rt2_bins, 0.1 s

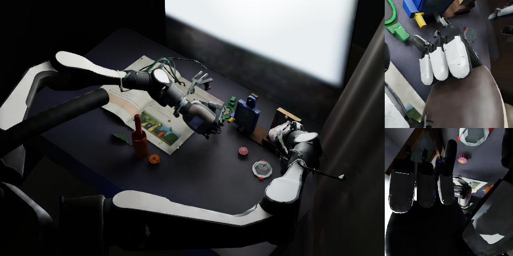R 498 -294 91, -32 8 -94, -78 -58 22, 63, tips 19 114 76, 22 26 84, 9 71 10, 26 66 -2, 39 65 -17. L 569 -1 50, 52 8 -85, -22 -95 -23, 32, tips 37 -93 77, 35 -30 81, 25 -66 19, 40 -65 2, 52 -63 -12. Camera -208 -462 1119, 51 36 -79, 58 -82 0

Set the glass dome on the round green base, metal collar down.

0 128 133 127 129 128 142 61 128 128 128 128 128 128 128 128 128 128 128 128 128 128 128 128 128 127 128 128 128 176 128 128 128 128 128 128 128 128 128 128 128 128 128 128 128
